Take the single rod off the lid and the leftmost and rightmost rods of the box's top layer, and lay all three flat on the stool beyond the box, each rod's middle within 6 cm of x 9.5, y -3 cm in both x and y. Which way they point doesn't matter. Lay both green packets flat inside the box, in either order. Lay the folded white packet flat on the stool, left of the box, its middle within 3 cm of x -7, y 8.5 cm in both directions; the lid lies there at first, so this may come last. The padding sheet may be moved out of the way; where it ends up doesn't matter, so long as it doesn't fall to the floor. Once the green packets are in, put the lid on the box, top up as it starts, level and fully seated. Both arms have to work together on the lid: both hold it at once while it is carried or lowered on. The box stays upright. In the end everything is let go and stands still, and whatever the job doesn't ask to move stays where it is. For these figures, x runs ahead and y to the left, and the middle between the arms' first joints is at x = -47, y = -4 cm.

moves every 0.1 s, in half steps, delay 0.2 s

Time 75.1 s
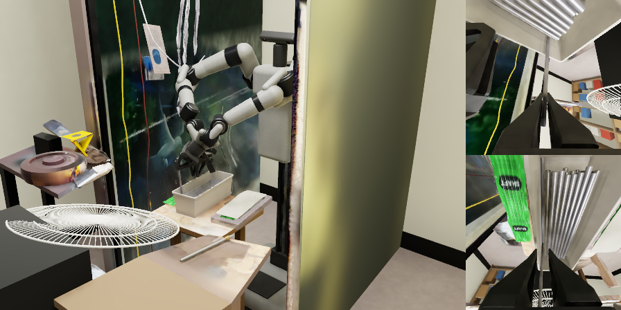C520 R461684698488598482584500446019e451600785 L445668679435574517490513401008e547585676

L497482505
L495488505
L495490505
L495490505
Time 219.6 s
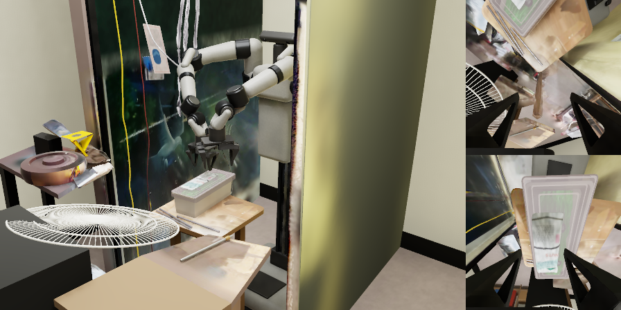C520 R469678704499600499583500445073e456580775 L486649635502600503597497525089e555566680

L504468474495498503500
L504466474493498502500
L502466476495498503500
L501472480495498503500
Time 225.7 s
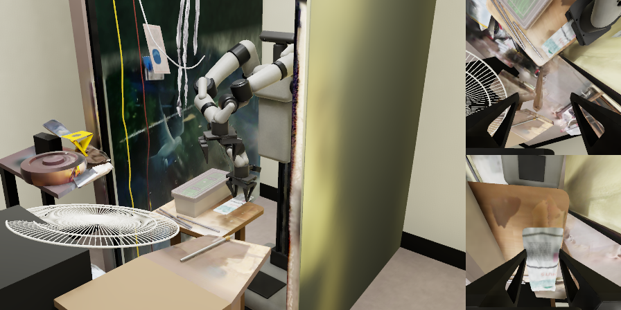C520 R506700671500600500580500440055e471605741 L487643631500600501597499526089e556565681

R502526499
R502528500
R506524501
R504520501
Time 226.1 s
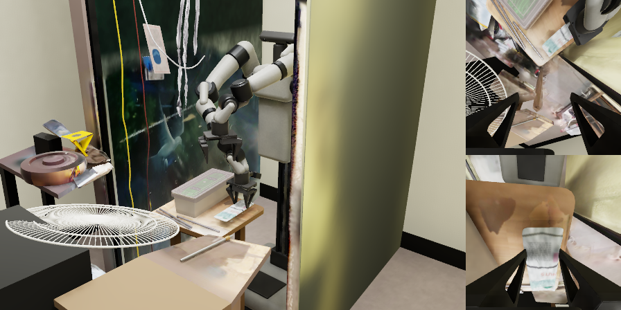C520 R506705671500600500580500440055e473609740 L487643631500600501597499526089e556565681

R504514501
R501514502
R502514500
R504516501
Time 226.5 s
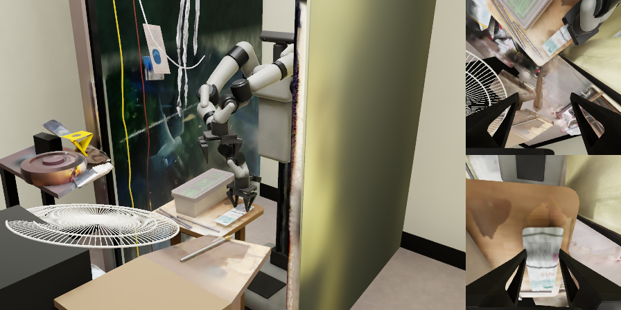C520 R507708671500600500580500440055e474611739 L487643631500600501597499526089e556565681

R504514501
R504508501
hold
hold
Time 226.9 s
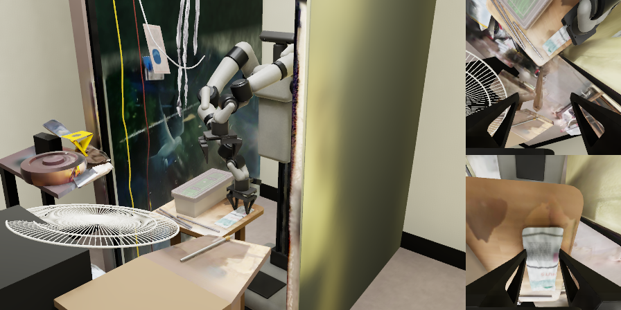C520 R507711671500600500580500440055e475613739 L487643631500600501597499526089e556565681

hold
hold
R501500502500500500518
R501500502500500500518
R500500502500500500517
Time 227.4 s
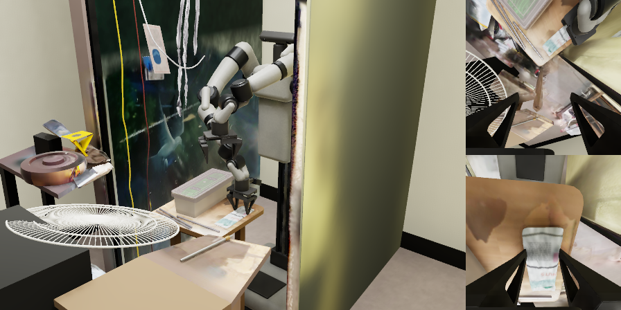C520 R507711671500600500580500440055e475613739 L487643631500600501597499526089e556565681

hold
hold
hold
hold
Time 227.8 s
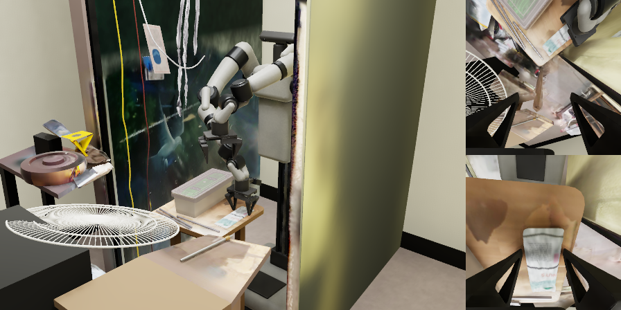C520 R507711672500600501581500441071e474612739 L487643631500600501597499526089e556565681

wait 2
R502476499
R502452500
R498430500
R481428502
R474420514
R471412526
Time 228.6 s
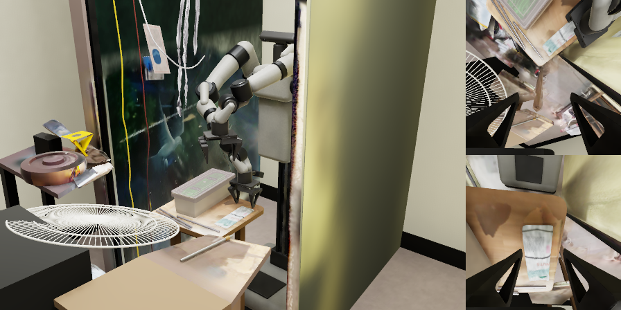C520 R509699671502600500581498442071e471606741 L487643631500600501597499526089e556565681

R466406531
R460404529
R463404532
R465404533
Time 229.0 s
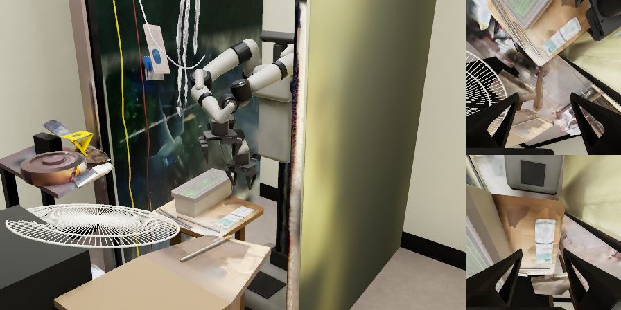C520 R506681677502600500581498442071e465594748 L487643631500600501597499526089e556565681

R469420527
R474432523
R484464515
R492486508
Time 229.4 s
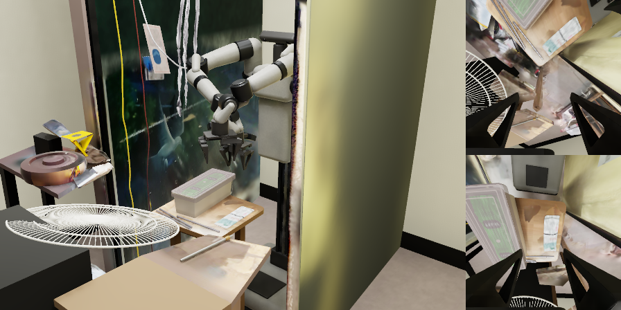C520 R501665682502600499581498441071e462583755 L487643631500600501597499526089e556565681

R495498505
R497500505
R497500505
R497500503
hold
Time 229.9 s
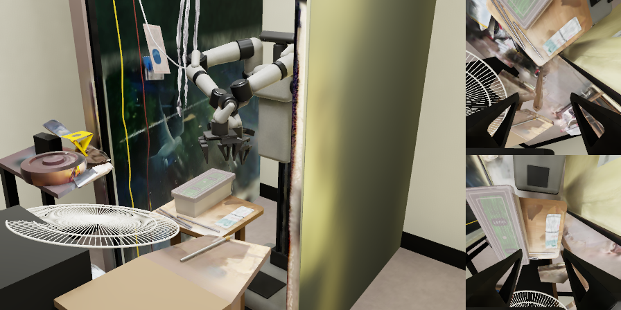C520 R500663682501600499581499441071e462581757 L487643631500600501597499526089e556565681

hold
hold
hold
hold
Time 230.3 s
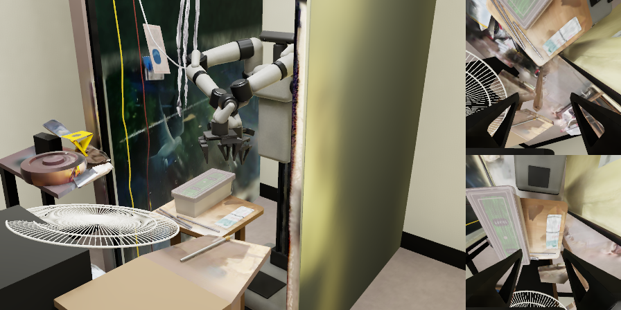C520 R500663683500600500581499441071e462581757 L487643631500600501597499526089e556565681

hold
hold
hold
hold
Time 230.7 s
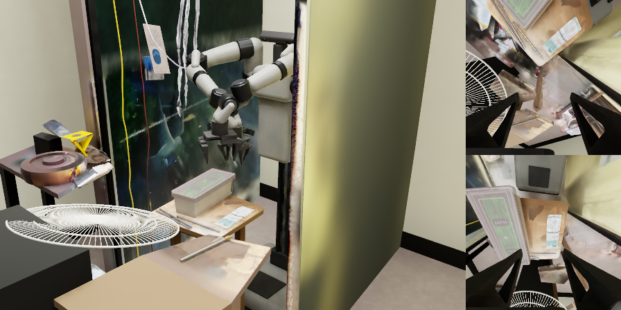C520 R500663683500600500581500441071e462581757 L487643631500600501597499526089e556565681

hold
hold
hold
hold
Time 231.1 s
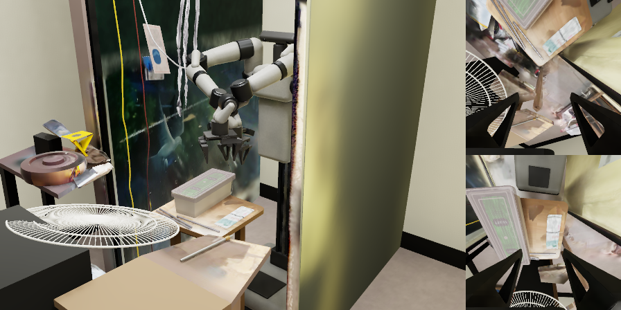C520 R500663683500600500581500441071e462581757 L487643631500600501597499526089e556565681

done
